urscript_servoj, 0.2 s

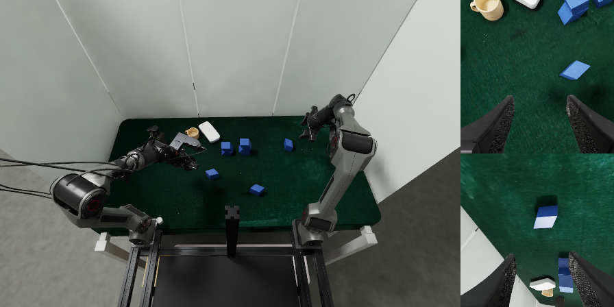R joints -15 109 -82 23 60 74, 411 -336 155, 24 31 -92, -96 19 -19, 60. L joints -28 74 -37 0 30 -1, 247 167 157, 41 -19 -89, -44 -90 -1, 59. Camera -242 -12 941, 56 0 -83, 0 -100 0
servoj([-0.2534, 1.9055, -1.4320, 0.4083, 1.0486, 1.2871]) # right
rq_move(103) # right
servoj([-0.4949, 1.2919, -0.6403, 0.0013, 0.5166, -0.0120]) # left
rq_move(104) # left

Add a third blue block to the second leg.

servoj([-0.2839, 2.0435, -1.4307, 0.5067, 1.0276, 1.4087]) # right
rq_move(101) # right
rq_move(103) # left
